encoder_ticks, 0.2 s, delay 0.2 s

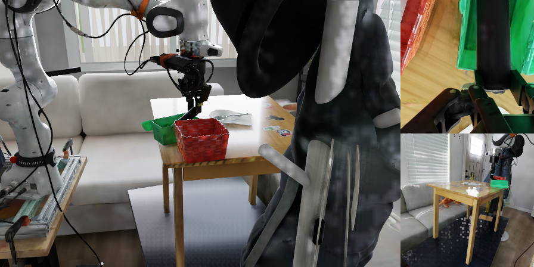R joints -15 -2 7 -114 1 114 -44, 543 -79 86, 1 0 -100, -59 81 0, 34. Camera 484 -1229 472, 6 92 -38, 100 -7 0
1873,2029,2128,745,2056,3340,1546,34

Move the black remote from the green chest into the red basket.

1872,2013,2126,881,2057,3183,1548,0
